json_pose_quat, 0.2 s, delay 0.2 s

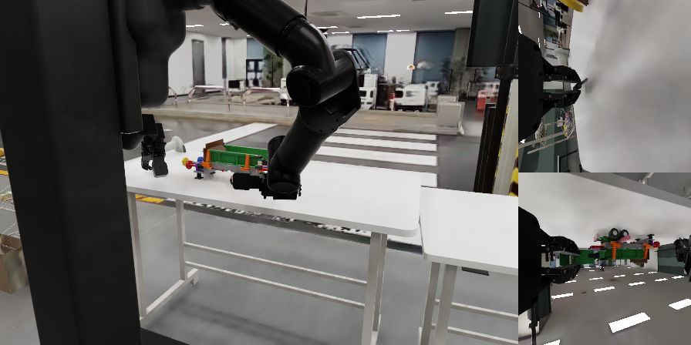R 348 -242 119, 93 37 1, 0 -3 100, 22. L 448 346 30, 51 59 -63, -76 65 -1, 18. Camera -728 -628 412, 89 37 -27, 39 -92 0
{"right": {"position": [0.348, -0.242, 0.119], "rotation": [0.391, 0.404, 0.577, 0.593], "gripper": 0.022}, "left": {"position": [0.448, 0.346, 0.030], "rotation": [0.390, -0.380, 0.820, 0.176], "gripper": 0.018}}

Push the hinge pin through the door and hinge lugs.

{"right": {"position": [0.349, -0.238, 0.116], "rotation": [0.392, 0.405, 0.575, 0.593], "gripper": 0.000}, "left": {"gripper": 0.000}}
